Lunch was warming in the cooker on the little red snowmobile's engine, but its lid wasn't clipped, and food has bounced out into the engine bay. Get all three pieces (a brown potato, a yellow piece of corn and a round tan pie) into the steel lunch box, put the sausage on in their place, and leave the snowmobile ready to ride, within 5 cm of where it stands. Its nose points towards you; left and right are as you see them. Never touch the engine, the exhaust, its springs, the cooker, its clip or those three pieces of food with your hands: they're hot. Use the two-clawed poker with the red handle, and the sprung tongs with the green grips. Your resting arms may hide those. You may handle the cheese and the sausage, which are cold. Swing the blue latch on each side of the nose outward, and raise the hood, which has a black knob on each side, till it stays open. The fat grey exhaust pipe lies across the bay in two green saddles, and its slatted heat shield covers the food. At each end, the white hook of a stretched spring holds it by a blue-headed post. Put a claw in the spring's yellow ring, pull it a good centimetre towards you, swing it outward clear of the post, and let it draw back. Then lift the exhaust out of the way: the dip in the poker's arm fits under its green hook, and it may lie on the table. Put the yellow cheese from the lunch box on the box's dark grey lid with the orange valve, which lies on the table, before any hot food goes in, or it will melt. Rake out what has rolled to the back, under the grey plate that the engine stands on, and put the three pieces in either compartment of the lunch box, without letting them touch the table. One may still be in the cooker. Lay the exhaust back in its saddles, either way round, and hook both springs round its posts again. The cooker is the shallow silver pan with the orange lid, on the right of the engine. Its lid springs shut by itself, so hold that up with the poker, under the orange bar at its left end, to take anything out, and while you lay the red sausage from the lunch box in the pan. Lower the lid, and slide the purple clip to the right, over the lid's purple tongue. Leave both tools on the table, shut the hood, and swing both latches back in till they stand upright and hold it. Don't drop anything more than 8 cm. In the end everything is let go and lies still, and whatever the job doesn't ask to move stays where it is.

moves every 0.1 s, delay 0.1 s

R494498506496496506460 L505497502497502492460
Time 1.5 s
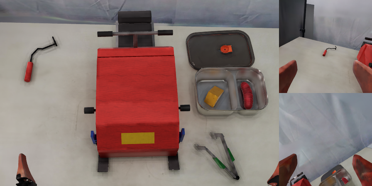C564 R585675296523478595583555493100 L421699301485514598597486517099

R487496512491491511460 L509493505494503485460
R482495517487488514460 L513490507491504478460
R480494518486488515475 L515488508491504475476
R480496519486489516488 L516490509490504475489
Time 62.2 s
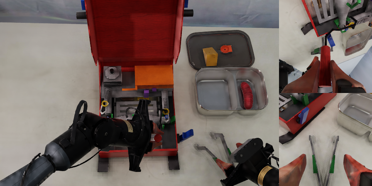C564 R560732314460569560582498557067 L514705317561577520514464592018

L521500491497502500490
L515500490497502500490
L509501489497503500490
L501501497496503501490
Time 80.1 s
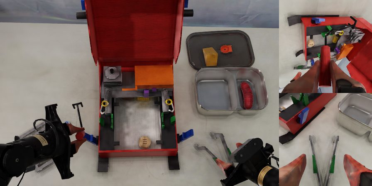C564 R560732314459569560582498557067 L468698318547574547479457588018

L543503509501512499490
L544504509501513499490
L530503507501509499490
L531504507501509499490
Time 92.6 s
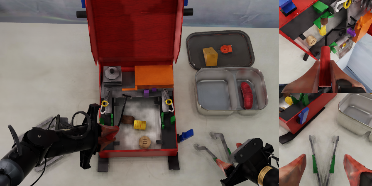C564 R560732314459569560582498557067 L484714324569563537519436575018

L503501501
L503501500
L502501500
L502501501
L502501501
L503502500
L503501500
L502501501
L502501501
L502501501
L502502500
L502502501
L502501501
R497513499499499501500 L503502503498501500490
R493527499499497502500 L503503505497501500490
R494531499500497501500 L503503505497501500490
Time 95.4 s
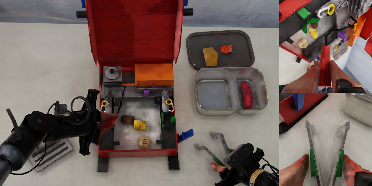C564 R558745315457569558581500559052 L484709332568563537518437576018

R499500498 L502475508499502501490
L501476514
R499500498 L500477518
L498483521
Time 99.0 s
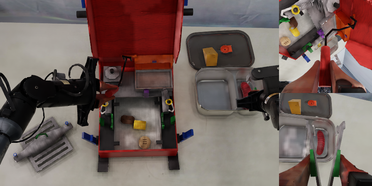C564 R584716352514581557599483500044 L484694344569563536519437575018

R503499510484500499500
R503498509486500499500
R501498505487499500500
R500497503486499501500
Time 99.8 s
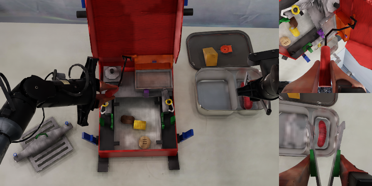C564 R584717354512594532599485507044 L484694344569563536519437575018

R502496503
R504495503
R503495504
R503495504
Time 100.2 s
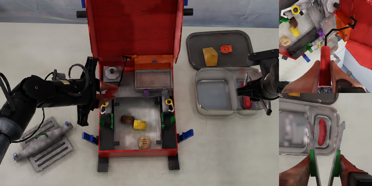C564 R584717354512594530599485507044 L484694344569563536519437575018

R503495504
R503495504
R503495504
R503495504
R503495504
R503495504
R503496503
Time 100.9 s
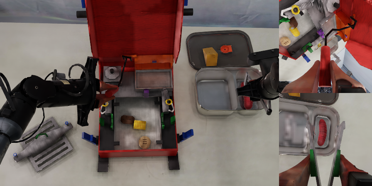C564 R584716354512594531599485508044 L484694344569563536519437575018

R502498502
R502499501
hold
hold
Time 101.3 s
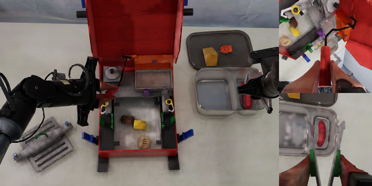C564 R585716354512594531599485507044 L484694344569563536519437575018

R501510502497502499500
R500520503494504498500
R499528503492505498500
R499530502491504498500
R499527502492503498500
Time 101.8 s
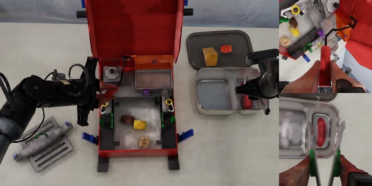C564 R585722355514596524599485505044 L484694344569563536519437575018

R499524502494502498500
R500522504496501498500
R500521506497500498500
R500520504498500499500
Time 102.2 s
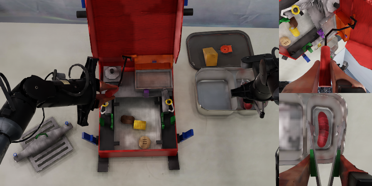C564 R585731355514598516599485504044 L484694344569563536519437575018

R500518500499500499500
R499511500
R499507499
R500505498
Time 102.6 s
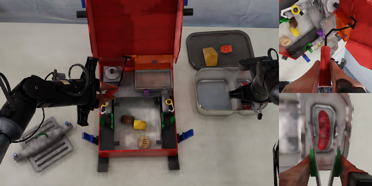C564 R585735356514598515599485504044 L484694344569563536519437575018

R500504498
R500504498
R500503498
R500503498499500499494
R500503498499500499494
R499503498499500499489
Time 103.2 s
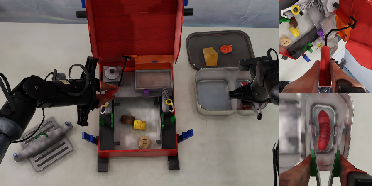C564 R585735356514598515599485504042 L484694344569563536519437575018

R499503498500500499489
R499503498500500499489
R500502498500500499489
R500502498500500499489
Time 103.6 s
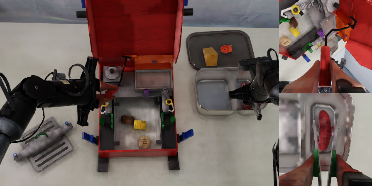C564 R585735356514598515599485504033 L484694344569563536519437575018

R499503498500500499494
R499503498500499499494
R500493496500500499494
R502484494501500500505
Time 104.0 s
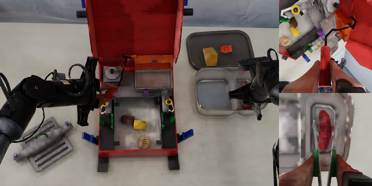C564 R585735356514598515599485504033 L484694344569563536519437575018

R501477493502500500500
R500474494504500500500
R501470495507499500500
R501467496509499500500
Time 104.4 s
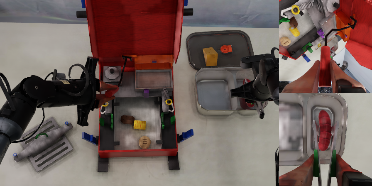C564 R585729355514597518599485504033 L484694344569563536519437575018

R501471496509499500500
R501476498508499501500
R501480497507499501500
R501482497506499500500
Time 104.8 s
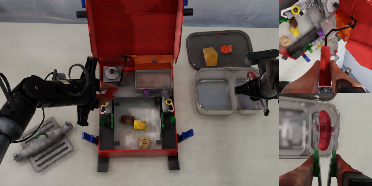C564 R585720355514596526599485503033 L484694344569563536519437575018

R501487497505499500500
R501493499503499500500
R500498499
R498499500
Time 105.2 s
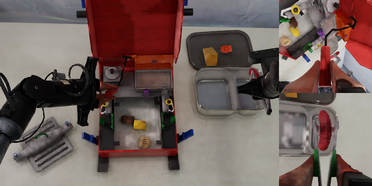C564 R585716354513595530599485504033 L484694344569563536519437575018

R498499500
hold
hold
hold
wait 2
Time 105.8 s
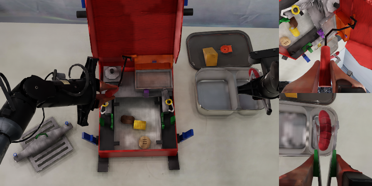C564 R585716354513594530599485504033 L484694344569563536519437575018

hold
hold
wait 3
R494498499501493497500
R488496498503485494500
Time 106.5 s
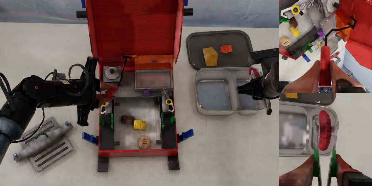C564 R585716354513594531599485504033 L484694344569563536519437575018

R484495498505479491500
R484494498505476489500
R485494499505476489500
R485494499505476489500
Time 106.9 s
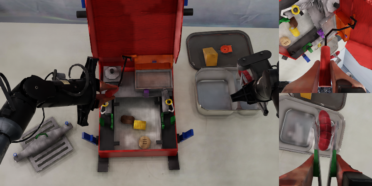C564 R579715353513592538595478523033 L484694344569563536519437575018

R484494499505477489500
R484495499505477489500
R484495499505477489500
R484495499505477490500
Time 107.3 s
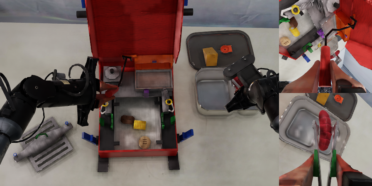C564 R573713352511588545584467544033 L484694344569563536519437575018

R484494499505477490500
R483494499506476490500
R482494498506477491500
R480495498505477491500
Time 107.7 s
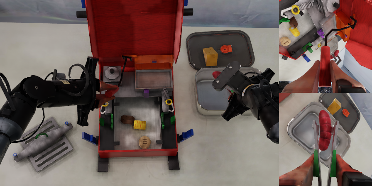C564 R568712350507585552567457561033 L484694344569563536519437575018

R480495498505478492500
R480495498505478492500
R479495498505478492500
R478494499505478491500
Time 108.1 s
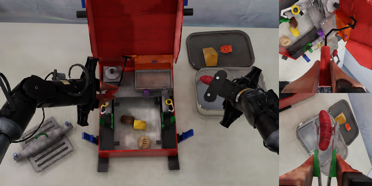C564 R562711349501582557546449572033 L484694344569563536519437575018

R475494499506478491500
R473495499506477491500
R468494502506477491500
R464494505506477490500
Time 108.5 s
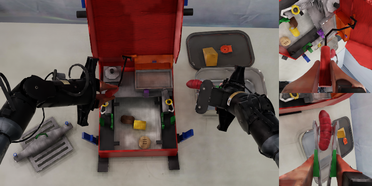C564 R554709349493579561522441578033 L484694344569563536519437575018

R459495505504483492500
R456497506502488495500
R469499505501494497500
R471500505
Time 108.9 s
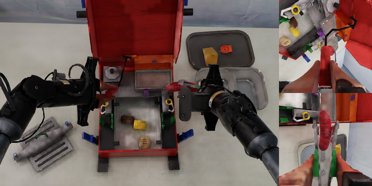C564 R541708349486577562502438578033 L484694344569563536519437575018

R469501506
R475500507
R475501507
R478502508
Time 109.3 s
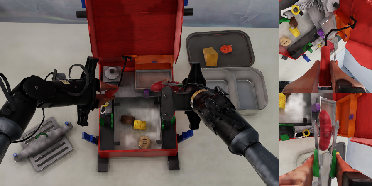C564 R531708350486577562501438578033 L484694344569563536519437575018

R480502509
R483502508
R488502509
R493503510
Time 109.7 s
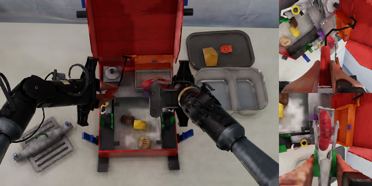C564 R524709352486577562501438578033 L484694344569563536519437575018

R495503511
R496504511
R496503511
R497503510
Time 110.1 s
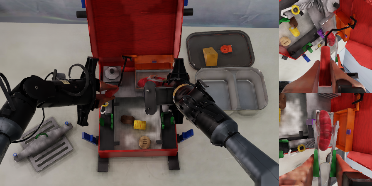C564 R522710355486578562501438578033 L484694344569563536519437575018

R498502508
R499501506
R500501504
R501500503501500499500
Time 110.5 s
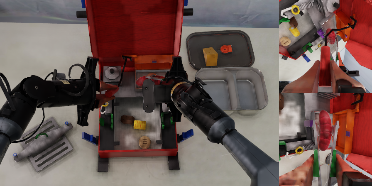C564 R521710356486578562501438578033 L484694344569563536519437575018

R502500503501500500500
R502500503
R501500503
R502500502
R502500502
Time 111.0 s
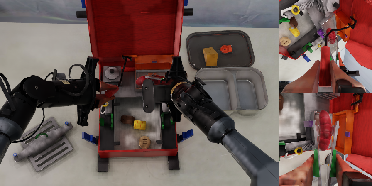C564 R521710356486577562501438578033 L484694344569563536519437575018

R502500502
R502500502
R502500502
R502500503
R502500503
R502500503
R502500503
R502500503
R502500503
R505504507502501499500
R507509512504501499500
R506512512504501499500
R504515509
R502514506
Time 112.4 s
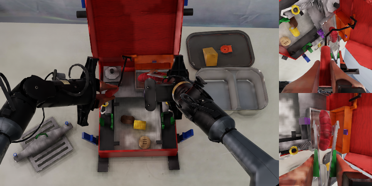C564 R522712359486575565501434575033 L484694344569563536519437575018

R501513505
R501510503
R501507502
R501505501
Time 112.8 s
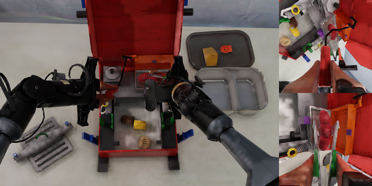C564 R522714360487574566501434575033 L484694344569563536519437575018

R501504501
R501504501
R501504501
R502504501499501499514
R501504501500501499509
